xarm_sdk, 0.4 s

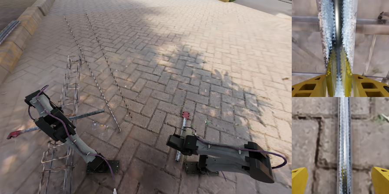R 159 -200 66, 58 -19 -79, -33 -94 -1, 70. L 243 617 136, -10 -1 -100, 93 35 -9, 25. Camera -114 43 853, 63 0 -78, 1 -100 0
right.set_servo_cartesian([159.5, -199.6, 65.5, -178.9, -37.5, -20.1])
right.set_gripper_position(642)
left.set_servo_cartesian([243.3, 616.8, 136.0, -174.7, -1.4, 110.6])
left.set_gripper_position(230)

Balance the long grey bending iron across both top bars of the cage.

right.set_servo_cartesian([159.7, -204.3, 66.1, -180.6, -38.4, -19.1])
right.set_gripper_position(634)
left.set_gripper_position(0)
